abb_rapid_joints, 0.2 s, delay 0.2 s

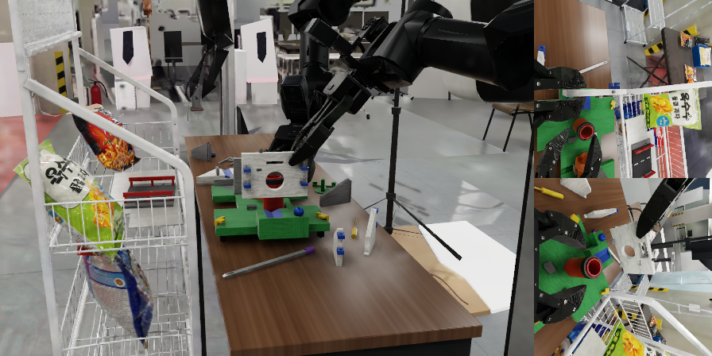R joints 104 -136 -54 -100 -71 -17 -12, 458 3 99, 50 73 -45, 82 -57 -2, 64. L joints -50 48 -70 -128 108 21 82, 444 99 184, 64 -1 -77, -9 -99 -6, 12. Camera 698 1046 438, -20 -94 -29, -98 21 0
T_ROB_R: MoveAbsJ [103.6,-136.3,-54.0,-99.8,-71.2,-16.6,-11.9], vmax, fine, tool0;
T_ROB_R: g_MoveTo 63.7;
T_ROB_L: MoveAbsJ [-50.0,48.3,-69.8,-128.4,108.2,21.0,82.0], vmax, fine, tool0;
T_ROB_L: g_MoveTo 11.9;

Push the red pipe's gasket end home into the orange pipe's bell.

T_ROB_R: MoveAbsJ [105.3,-138.3,-54.5,-96.7,-71.5,-17.5,-11.2], vmax, fine, tool0;
T_ROB_R: g_MoveTo 59.9;
T_ROB_L: g_MoveTo 0.0;
